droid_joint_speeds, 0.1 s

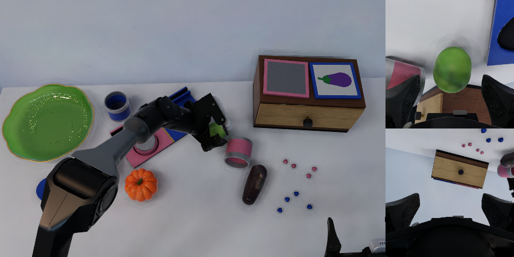R joints -2 1 2 -4 19 -8, 176 -311 163, 96 -7 -28, 0 98 -22, 100. L joints -26 136 -102 -48 37 74, 459 -44 45, 23 -60 -77, 93 37 -1, 82. Camera 3 2 855, 49 1 -87, -1 -100 -2

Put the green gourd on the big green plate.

[0.00, 0.00, 0.00, 0.00, 0.00, 0.00, 0.00, 0.00, 0.03, 0.00, -0.04, -0.02, 0.05, 0.19]
